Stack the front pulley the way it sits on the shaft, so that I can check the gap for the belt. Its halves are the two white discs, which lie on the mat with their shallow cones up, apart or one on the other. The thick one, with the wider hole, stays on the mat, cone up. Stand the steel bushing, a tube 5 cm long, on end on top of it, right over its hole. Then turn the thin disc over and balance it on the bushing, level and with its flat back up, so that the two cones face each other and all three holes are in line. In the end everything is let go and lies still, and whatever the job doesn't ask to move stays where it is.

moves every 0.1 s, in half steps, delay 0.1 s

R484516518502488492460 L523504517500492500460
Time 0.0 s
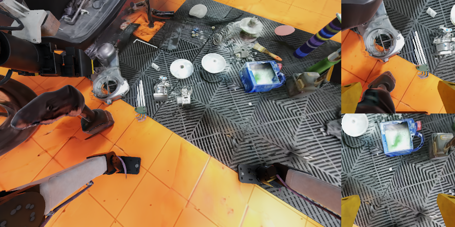C572 R606565293503589546600500494095 L428567303504590544600498497094

R469532535503476485460 L543508534503484501460
R459542547506468478460 L562514551503476501471
R460532551512466475478 L559520559504468500491
R472520549514472476488 L546520559504462500495
R474514548517472477500 L540526562505460502500
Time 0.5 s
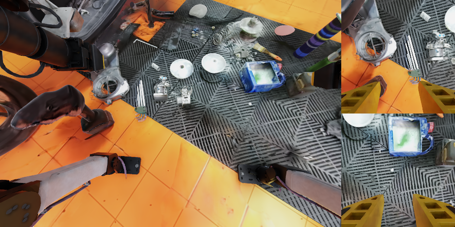C572 R599575299503589545599491512034 L441570310501590544600498502046

R472514549517472477500 L539530563507458501500
R469518548515470478500 L540532565507460501500
R469518551515470478500 L536538567509460500500
R468522554515470478500 L533542566510460501500
R466526555513470477500 L533544566510460501500
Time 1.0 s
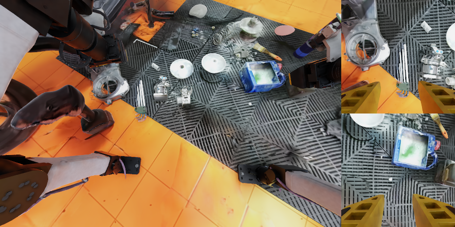C572 R593580306505586551593478529034 L451578321491589544598499521046

R466530555511470478500 L533548564508462502500
R465530558513470477500 L533550566508462502500
R466530555513470477500 L531546565511464503500
R463528554513470477500 L534538568513464502500
R464528556511468478500 L535532570514464501500
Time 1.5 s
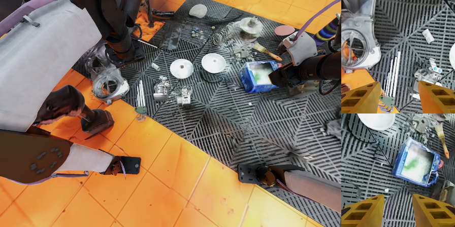C572 R586588314505584554582465545034 L459592331481589540592502539046

R464528556512470480500 L535530570514464501500
R463530554511468478500 L535536565513464502500
R461532553511468478500 L534538563511464503500
R460530551511468478500 L532540560509466504500
R460530551512468480500 L530542556507466505500
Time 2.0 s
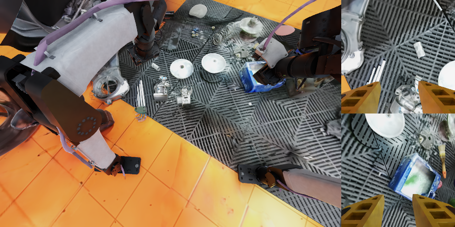C572 R579596323505581558567454559034 L468601345474587541583499555046

R460530551511468478500 L528546551506466506500
R460530551512468480500 L527548547504466507500
R458534552511468478500 L522558540502466508500
R456536553511466478500 L514566534500466509500
R459532550511468478500 L504564525499470510500
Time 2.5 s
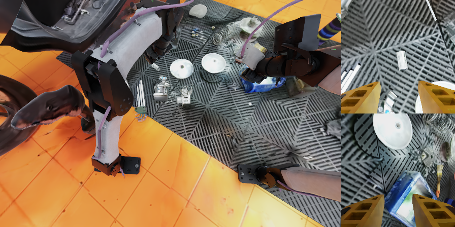C572 R572603331503579561548445569034 L477613358467586540572495570046

R454536554513464477500 L492566515496478509500
R450538559513462475500 L483568507496486509500
R458530548512470480500 L480548497496492509500
R457534551511466478500 L485530497498494508500
R455530556513464477500 L489508501501496506500
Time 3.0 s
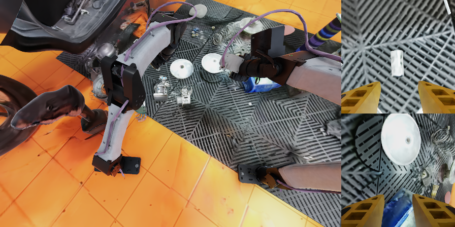C572 R565613339500577563525439575034 L477624360463586535566499575046

R461520550513470482500 L489502501501496506500
R461524550513470482500 L490502499501496506500
R465516549514470483500 L490502499499496507500
R464516551515470485500 L490504499499498507500
R470512541512476489500 L492504498
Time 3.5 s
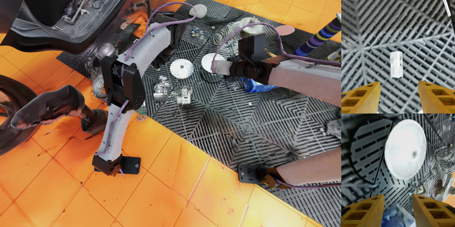C572 R561621346499576565504435576034 L477624361462585536565497576046

R473510535510482493500 L494504497
R473506530510486497500 L497506495
R475506529509488500500 L497506495
R477510524507490501500 L498506496
R477510524505490502500 L499506498
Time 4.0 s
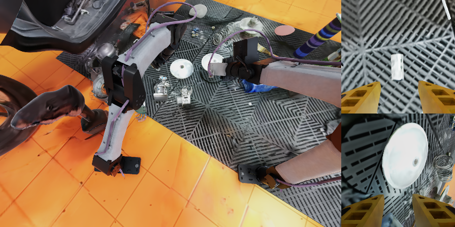C572 R560625349498574567496433574034 L476624360460584536565498576046

R478508523505492502500 L501506497
R478508523505492502500
R479506520504492503500
R480502518504492503500
R481498515504494503500
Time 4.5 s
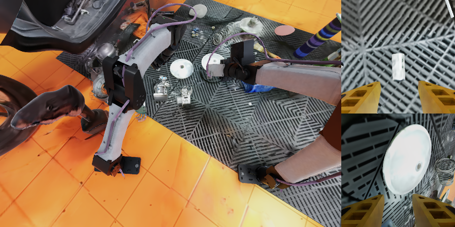C572 R559628351498574567493433574034 L476625360460584535565499576046

R483496514505494504500
R482496512505494504500
R483496511505496504500
R485498510502496504500
R486498508
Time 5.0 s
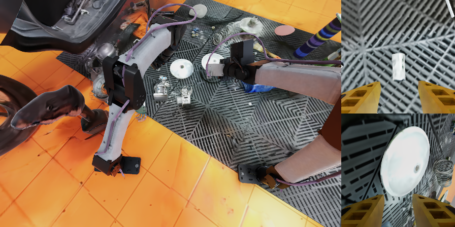C572 R559628352497573568493432573034 L476625360460585535565500576046

R488498507
R491498500
R496500500
hold
hold
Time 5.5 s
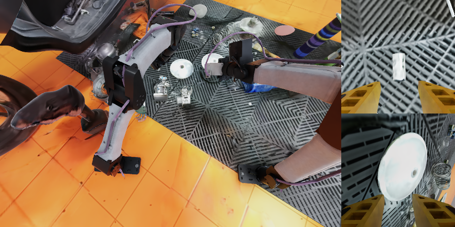C572 R557628353495573568493432572034 L476625360460585535565500576046

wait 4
R501512497 L494520506
R500522496 L487544509
R501532493 L486554512502498499500
R500540491 L486544521507498496500
R501544486 L491524525509498495500
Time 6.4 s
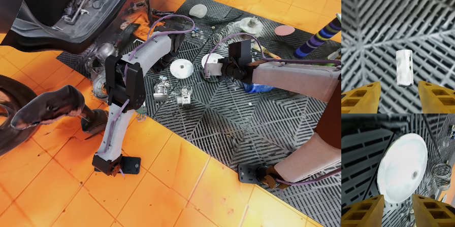C572 R557630353495572569493431572034 L474635359458585532564504576046

R501546486 L494516523509500495500
R501540486 L498508522507502496500
R501532488 L497514515
R501528493 L498506513
R502526495 L496504509
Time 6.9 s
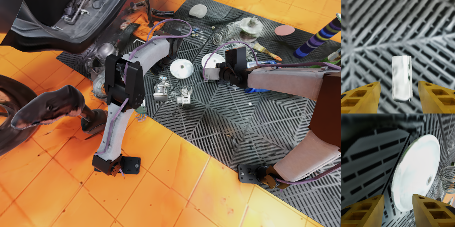C572 R556635352494573569492431572034 L473638361459585534564500577046

R503524501 L495502507502502499495
R502520504 L496502505500500500495
R503514510 L496498505499500498487
R502514512 L497494506501500497489
R504514512 L498494508502500499481
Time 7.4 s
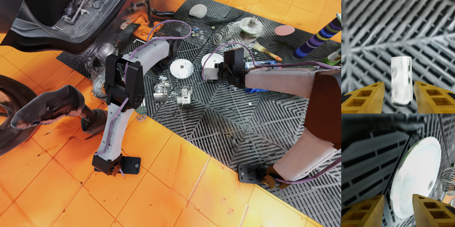C572 R555637355494571570493430571034 L473639361459584534564500577031

R506514511 L501494506502502499487
R508514507 L503494505502502499475
R508514507495502498500 L505496504502502499477
R508508507499502498500 L502496504502500499477
R507500510504502500500 L501496502502500499477
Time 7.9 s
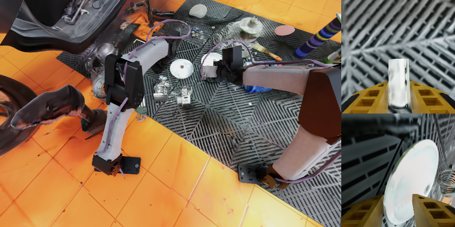C572 R554637358494571570492430571034 L472639362459585535564500576023

R507494512509502500500 L501496502
R507488517513502500500
R506482519519502501500
R509476520521502500500
R510474518523502501494
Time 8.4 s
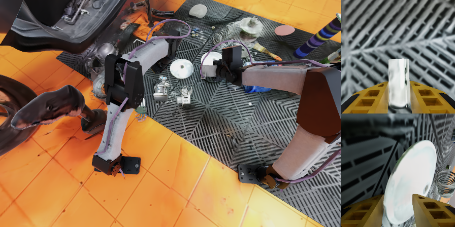C572 R554636359493568573492427568034 L473639362460585535564500576023

R510470518524504503494
R510466518526504502491
R510460518529504503494
R510458515529504503492
R512454514530504502494
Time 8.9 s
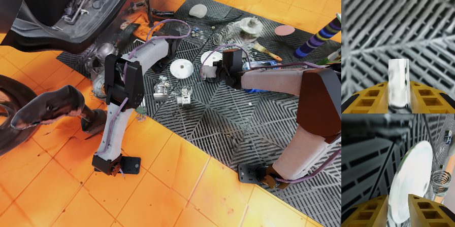C572 R554637360492563577492422562022 L473639362460585535564500576023

R512456514526506502489
R510456515524506503492
R511458512519506501482
R512470505512506501484
R513474502509504500486
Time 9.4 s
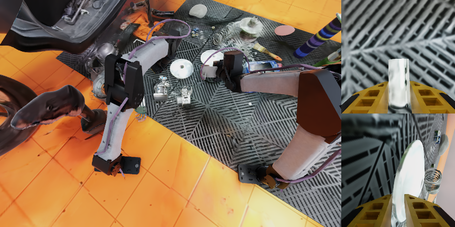C572 R554635361491557582493418556014 L473639362460585535564499576023

R513474502509506500486
R513474502509506500486
R513474502509504500490
R511474503507504501490
R506474503506504499490
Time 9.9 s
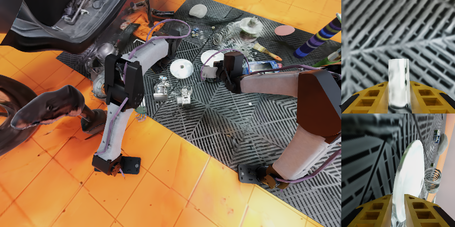C572 R554635360492556583493417555014 L473639362460585535564499576023

R503476505504502500490
R501476506
R501480506
R497482506505500502490
R495484507505500502490
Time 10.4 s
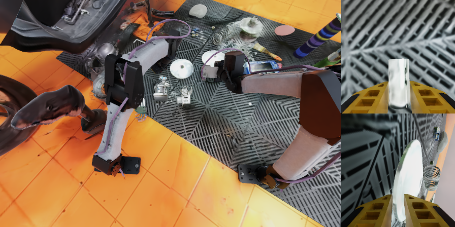C572 R555633360493556583493417555014 L473639362460585535564499576023

R495486507
R498488508
R499488507
R497488506
R497488506
R497488506
R499488507
R499488507
R498490505
R496492505
R497492504
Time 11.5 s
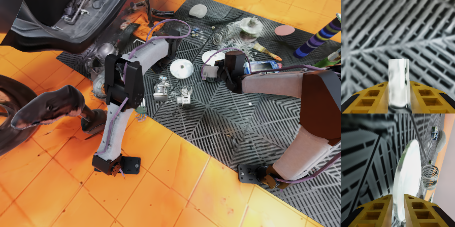C572 R555633361494555583494416554013 L473639362460585535564499576023

R497494504
R499496503
R499496503
hold
hold
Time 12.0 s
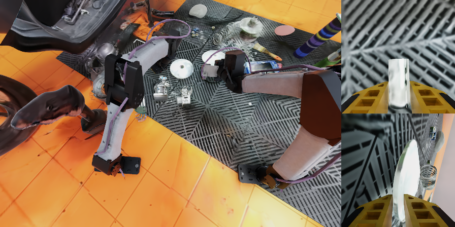C572 R555632361493554584494416554013 L473639362460585535564499576023

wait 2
L501474497
L501446497499500498490
L504432495498494483490
L509422495498490467490
L509430486494486455490
L509440479489484451490
L516448475489484449490
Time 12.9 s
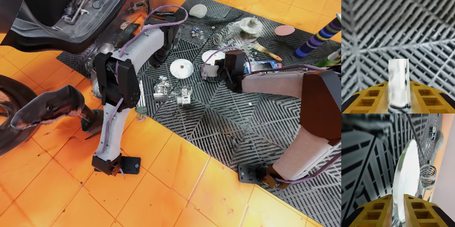C572 R555632361493554584494416554013 L473626362472590532560490580023

L527454470488484448490
L533458464487486446490
L536456462486486444490
L537460459484484445490
L538468457481484444490
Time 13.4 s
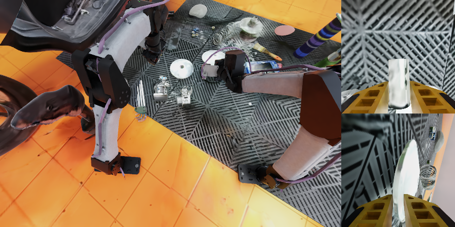C572 R555632361493554584494416554013 L476616357498597526547478586023

L541474455479484445490
L547476456477486444490
L556474465478486443490
L562474471478486443490
L568478479477486444490
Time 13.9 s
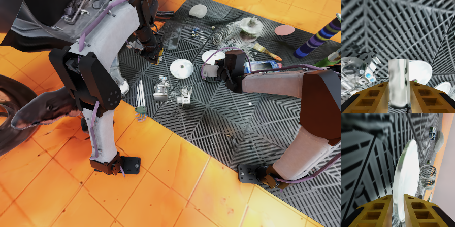C572 R555632361493554584494416554013 L482611351524596517531476592023

L572482491476488443490
L574486503476488443490
L574494515476488443490
L573516522470490444490
L571534523465492444490
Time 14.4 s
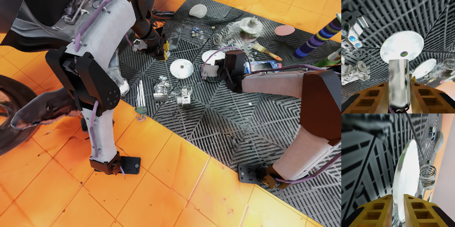C572 R555632361493554584494416554013 L492605351550586513517476596023

L571542523464494442490
L570538519464494442490
L567530518467496443490
L563524520470498445490
L554522516474498453490
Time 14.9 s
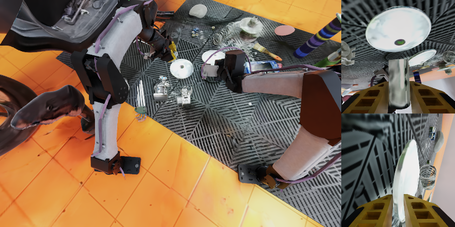C572 R555632361493554584494416554013 L502611355571571503508489599023

L542526511479500461490
L533526507481500469490
L529534503481502474490
L525544500480502476490
L523552497480502479490
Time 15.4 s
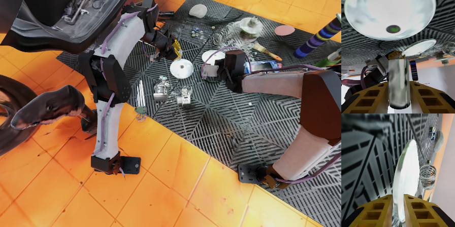C572 R555632361493554584494416554013 L507610357579561501505491600023

L523554497480504479490
L521546498483504482490
L520536498486504483490
L516532496485504485490
L515532494486504487490
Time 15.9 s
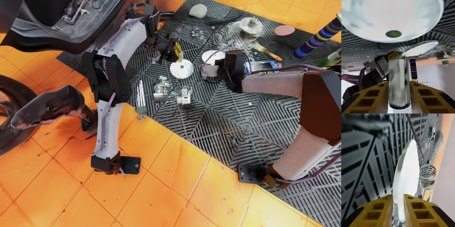C572 R555632361493554584494416554013 L508613357582558500504494600023

L514532492486504487490
L514534492484504488490
L512532493485504490490
L508522493489502492490
L505500497497502495490
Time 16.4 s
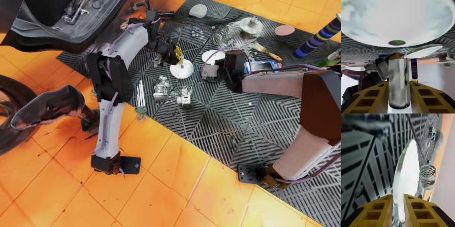C572 R555632361493554584494416554013 L509620357583555495505501600023

L504478500
L503478501
L501480502
L501482502
L501484502
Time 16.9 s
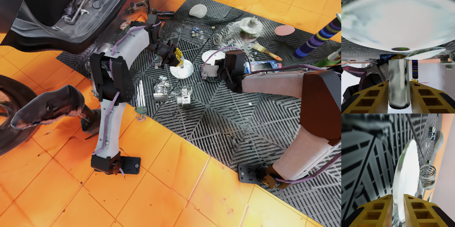C572 R555632361493554584494416554013 L510620356584553494506502600023

L499484503
L499484503
L499486503
L500490500
L499492498
L499492498
L499494498
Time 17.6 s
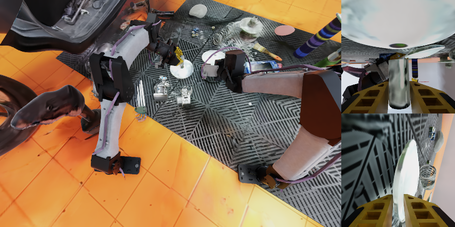C572 R555632361493554584494416554013 L510618357585553495506501600023

L499496498
hold
L497508499
L497510499
L499510498
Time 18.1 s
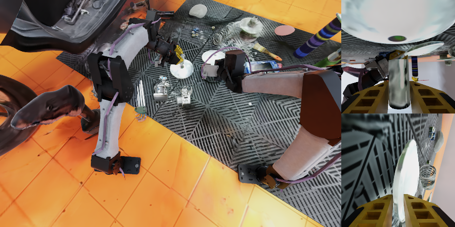C572 R555632361493554584494416554013 L510616357585553496506499600023

L501518497
L502524499
L501522502
L503516505
L503520505
L503522505
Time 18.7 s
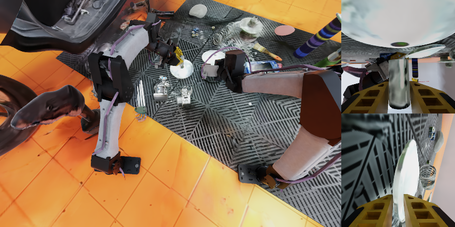C572 R555632361493554584494416554013 L510619356585553495506500600023

L503524505
L504522507500498500490
L503524505
L502522504
L502516504
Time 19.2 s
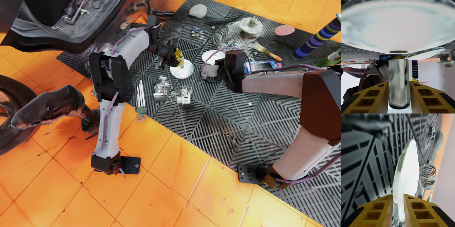C572 R555632361493554584494416553013 L510621356585553495506500600023

L503510505
L502512504
L502512504
L502512504
L501512502
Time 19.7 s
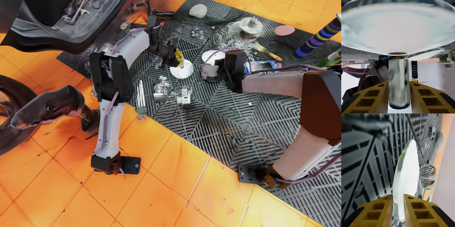C572 R555632361493554584494416553013 L510621357585553496505500600023

L500512500
L500512500
L500512500
L502510499
L500510500
L502510499
L502510499
L500510500
L500508500
L500506500
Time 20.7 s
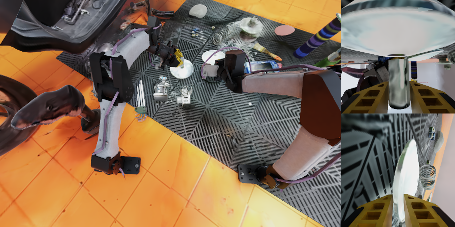C572 R555632361493554584494416553013 L510622357585553496504501600023

hold
L500496500
L500496500
L500496500
L500496500
L500496500
L500496500
L500496500
L504496498
L509496495
L509496495
L505496497
L502496499
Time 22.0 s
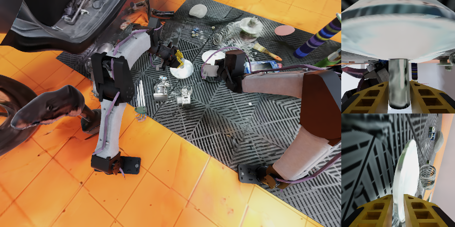C572 R555632361493554584494416553013 L511623357585553495505501600023

hold
L498496501
L498496501
L498496501
L497496499
L497498499
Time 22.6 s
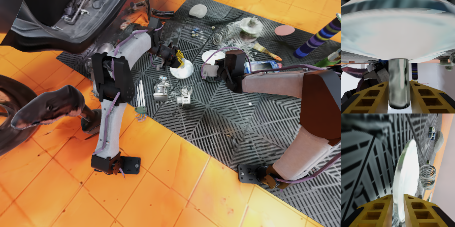C572 R555632361493554584494416553013 L511623357585553495505501600023

L496498497
L496498497
L496498497
L496498497
L499498498
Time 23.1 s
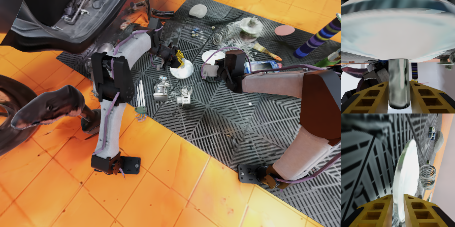C572 R555632361493554584494416553013 L511623357585553496505500600023

L499498498
hold
hold
hold
hold
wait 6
